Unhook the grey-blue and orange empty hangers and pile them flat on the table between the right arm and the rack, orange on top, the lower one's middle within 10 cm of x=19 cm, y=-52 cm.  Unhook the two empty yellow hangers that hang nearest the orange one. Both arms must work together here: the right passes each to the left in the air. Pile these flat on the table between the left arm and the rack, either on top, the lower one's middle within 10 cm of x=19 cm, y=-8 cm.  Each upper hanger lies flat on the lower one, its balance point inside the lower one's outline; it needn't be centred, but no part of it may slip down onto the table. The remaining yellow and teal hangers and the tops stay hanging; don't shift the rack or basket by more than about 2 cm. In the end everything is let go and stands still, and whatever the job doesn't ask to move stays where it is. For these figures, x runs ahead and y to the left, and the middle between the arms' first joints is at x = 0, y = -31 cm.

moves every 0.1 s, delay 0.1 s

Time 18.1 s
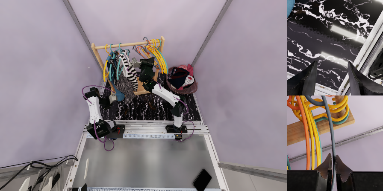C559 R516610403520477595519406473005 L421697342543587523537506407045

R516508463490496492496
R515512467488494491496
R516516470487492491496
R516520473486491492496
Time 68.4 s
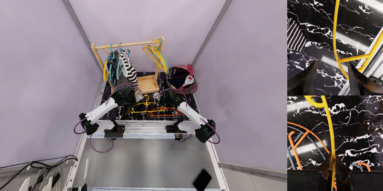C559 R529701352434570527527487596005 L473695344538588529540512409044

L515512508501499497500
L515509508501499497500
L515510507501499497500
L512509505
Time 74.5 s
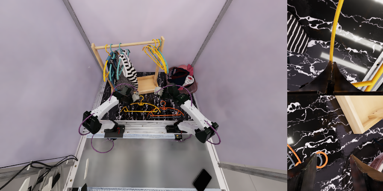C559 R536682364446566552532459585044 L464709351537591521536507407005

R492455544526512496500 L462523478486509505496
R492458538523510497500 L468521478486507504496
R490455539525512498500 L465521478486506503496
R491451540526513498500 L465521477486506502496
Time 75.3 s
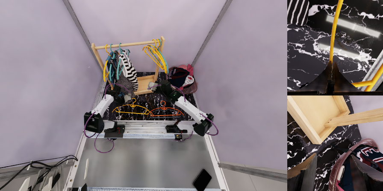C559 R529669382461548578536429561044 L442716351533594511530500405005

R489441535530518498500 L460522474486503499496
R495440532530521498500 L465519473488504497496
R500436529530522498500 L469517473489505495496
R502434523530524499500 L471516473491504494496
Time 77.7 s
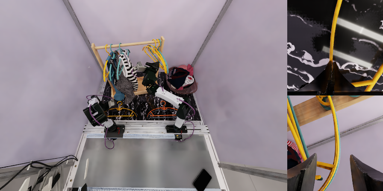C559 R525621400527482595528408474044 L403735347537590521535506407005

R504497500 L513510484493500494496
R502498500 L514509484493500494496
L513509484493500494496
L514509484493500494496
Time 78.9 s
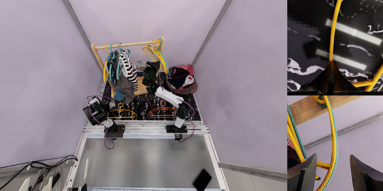C559 R526620400529482594530408473044 L406737344542590516535500406005

hold
hold
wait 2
R500499506499501496500 L499500500500499500514
R501498512498502493500 L499500500500499501512
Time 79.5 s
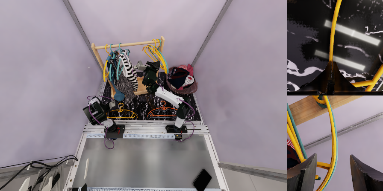C559 R526620400529482594530408473044 L407737343542589515535499406005

R503496519497503489500 L499495501500499501510
R504495524497503486500 L497488504
R503495522497502486500 L496481505502500502500
R501496519497500488500 L494476507503500503500
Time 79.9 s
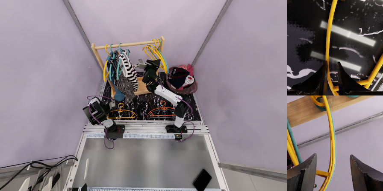C559 R528619405532481593522406473044 L408737341545589512536495407016

R499497514497499491500 L492474510505500504500
R498497511498498493500 L492476510505500504500
R499497509499498495500 L493480509505500504500
R499498510499499496500 L493481509505500504500
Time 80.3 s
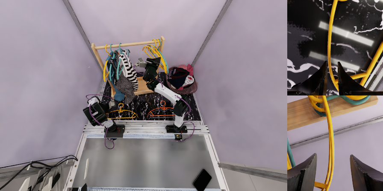C559 R529618409532481593515404475044 L408733341545589511536494407016

R499499510499499497500 L492481510505500504500
R499499511499499497500 L492480510505500504500
R500500510499498497500 L491481511506500504500
R499500507499498498500 L492484510506500505500
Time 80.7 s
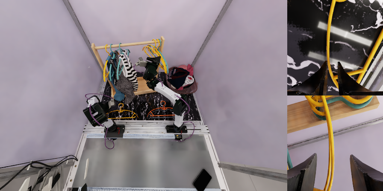C559 R529618411532480593513404475044 L408730341546588511536493407016

R499499505 L492487510506500505500
R497499503 L492489511506500505500
R497500502 L491490511506500504500
R498500502 L491490511506500505500
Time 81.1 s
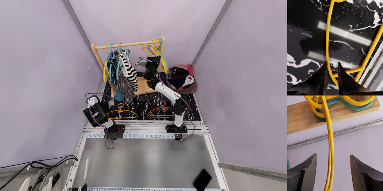C559 R529618412532481593512404476044 L409729341546588511536493407016

R498501502 L491490511506500505500
R498501502 L492491511505500504500
R499501501 L494494508504500503500
L496499505
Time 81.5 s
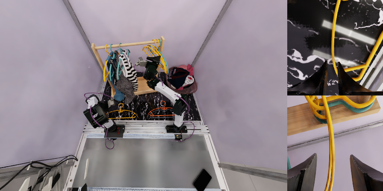C559 R529618413530481593511404476044 L407727342543589514536497407016

L498501502
L498501501
L499501501
hold
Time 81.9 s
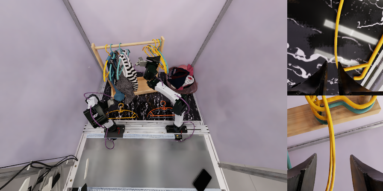C559 R529618413530481593512404476044 L407726343543589515536498407016

hold
hold
hold
hold
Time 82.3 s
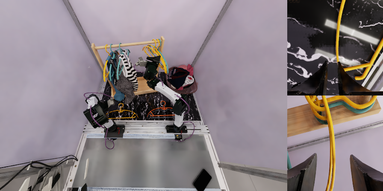C559 R529618413530481593512404476044 L406726344542589515536499407016

R500500500500500500460
R500500500500500500460
R500500500500500500470
hold
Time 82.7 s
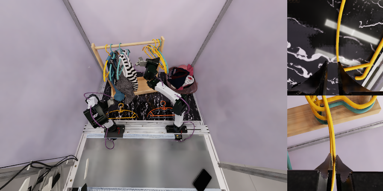C559 R529618413530481593512404476005 L406726344542589515536499407016

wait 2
R500496500
R500493500
R500489500
R500486500
R500489500
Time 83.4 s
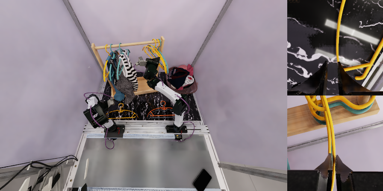C559 R529617413530481594512403477005 L406726344542589516536499407016

R500494500
R499498501
hold
hold
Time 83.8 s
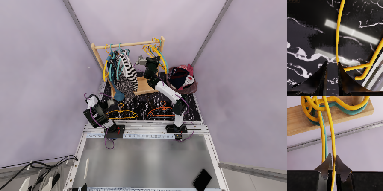C559 R529615413530481594512404477005 L406726344542589515536499407016

R499498501
R500498501
hold
hold
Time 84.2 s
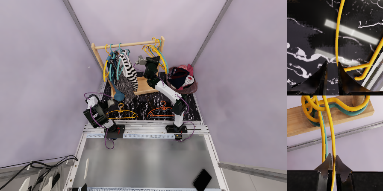C559 R529615413530481594512403477005 L407726344542589515536499407016

hold
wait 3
R499496498
R498491496
R499486491
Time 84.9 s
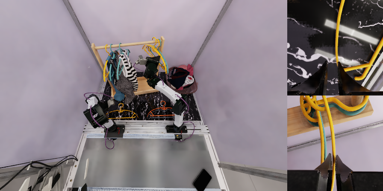C559 R529614413530481593512404476005 L407726344542589515536499407016

R500484487
R503486483
R505483478
R508482470499501499497 L505497503499500501528
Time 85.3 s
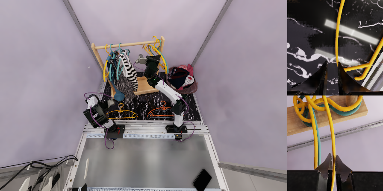C559 R529612413530481593512404477005 L407726344542589515536499407016

R512480463499501499497 L511495506499501501528
R517482454497502498497 L520490511499502502520
R520488451495502497497 L526486514499502503500
R517502451491500495497 L530483515499500503500
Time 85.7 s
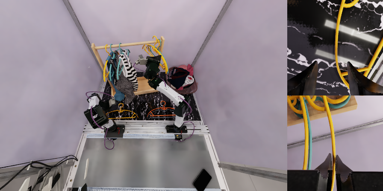C559 R530608405529482594512403478005 L411725345542590513532499405043

R513514453488498494497 L530480516499499504500
R510528457485495494497 L529478517500497504500
R508536461484494495497 L529477519501496505500
R509542464483493496497 L529476518502495505500
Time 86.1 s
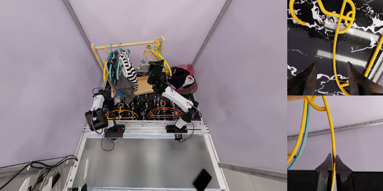C559 R533610392524489597508401487005 L423721348542590509527497404043

R510546466483492496497 L530476518503495505500
R513549468483492497497 L529475519505494505500
R514551469483491497497 L529475520506494505500
R511541476487493498497 L520479518506493504500
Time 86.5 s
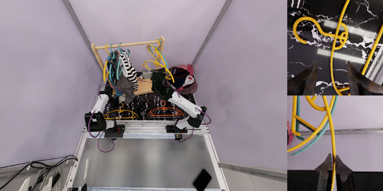C559 R536620383515503599506400502005 L434716349539592508526497403043

R510542477486492499497 L520479518506493503500
R509545477486492500497 L521478516507492502500
R509545478486492500497 L523477516507494502500
R509548477484491502497 L526475515509494501500
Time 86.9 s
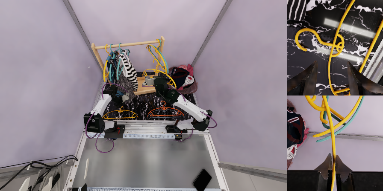C559 R538629378508514599506401514005 L440713349537593509528498404043

R508548478483491505497 L527474514509493501500
R506545480485492505497 L524476513509493501500
R505549481484492507497 L528474512509493500500
R504551482482493508497 L530472511510492499500
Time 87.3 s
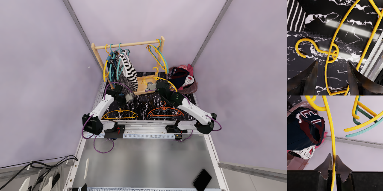C559 R540642372497531595508405531005 L450708348536593511529500404043

R504542486485495507497 L526474512509493499500
R502544486484495509497 L530472510510492497500
R501547486483495511497 L532470509511491497500
R501539488486496509497 L527474509511493497500
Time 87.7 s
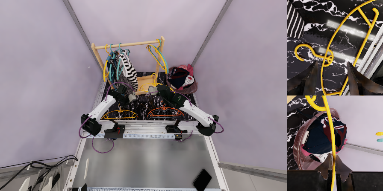C559 R540654368487545589514412546005 L457704347535593514531502405043

R498539487485495510497 L531470507511493495500
R494540486484494512497 L532469506512491494500
R496534489487496509497 L527472509511492495500
R494537487485495510497 L528472507511493494500
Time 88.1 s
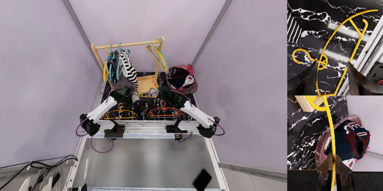C559 R539665365478556580520422560005 L466699343535592518533506406043

R490538487484494512497 L525472508510491493500
R488544485481493514497 L521475510510492493500
R486546484480493515497 L518478511509494493500
R482543483480492516497 L511482515509494494500
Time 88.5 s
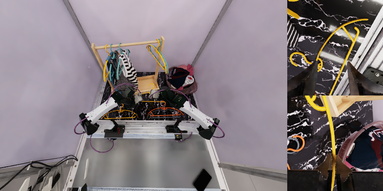C559 R538676362469566568524436573005 L471696340536591521536507407043

R481540483480492517497 L510484516509495495500
R480537484481491519497 L510484516509497495500
R480533485483491519497 L511484516509497495500
R482524488488492515497 L510485514507498495500
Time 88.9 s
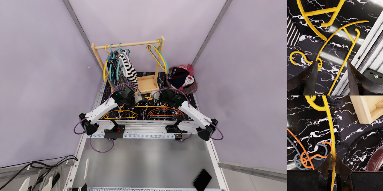C559 R535687358458574552527455585005 L471696341536590523538508408043

R482518488490493514497 L508489510505499496500
R484514490492493513497 L504495505503500498500
R487515491492494512497 L501499502
R490516492492495510497
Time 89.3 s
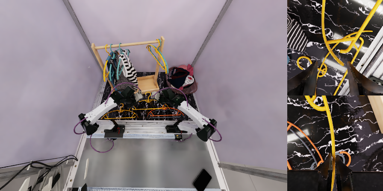C559 R532695355445574539528473592005 L473692345540587530541513409043

R490511493495496508497 L499501499
R491511494496496507497 L499501498
R493512494496496506497 L499501498
R494514494495496506497 L499501499
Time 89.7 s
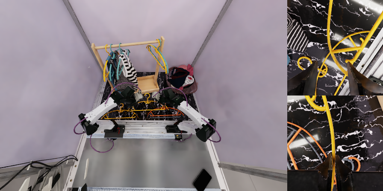C559 R530697353440573533527481594005 L473692345540587530541513410043

R494514493494496506497 L499501499
R494513494495496505497 L499501499
R495511495497497504497 L499501499
R496509496498498503497 L499501499
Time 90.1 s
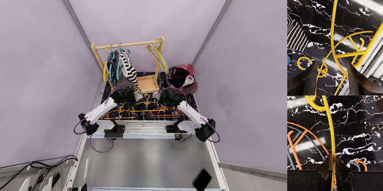C559 R529699352436572528527487595005 L473692345540587530541513409043

R497508497 L499501499
R497507498 L499501499
R498507498 L499501499
R498506498 L499501499
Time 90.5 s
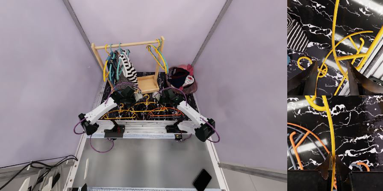C559 R529700352435571526526488596005 L473692345540587530541513409043

R499502499 L499501499
hold
hold
hold
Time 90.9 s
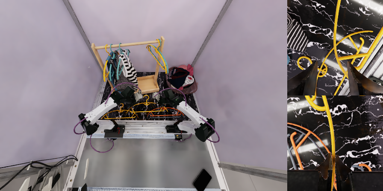C559 R528701351434571526526489596005 L473692345540587530541513409043

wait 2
L504507502
L507512505
L511519507499500499500
L513524508
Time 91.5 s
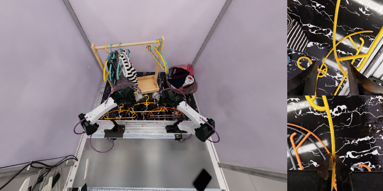C559 R528701352434570526525489596005 L474692345540587530540513409043

L512523507
L512520507
L511517507
L511517506
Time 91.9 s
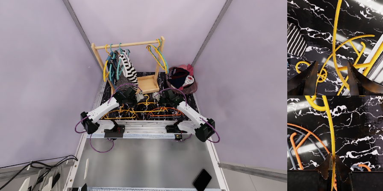C559 R528701351434570526526488596005 L476697346539587529540513409043

L509516504
L508515504
L507515503
L507516504498500499500
